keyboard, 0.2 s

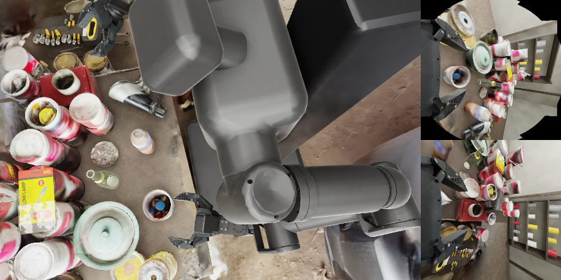R -395 744 515, -75 57 -33, -43 -3 90, 108. L -130 862 -7, -90 41 11, 12 0 99, 108. Camera 1175, 0 96 26, 100 0 0

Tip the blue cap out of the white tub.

L> d4 f15 w4
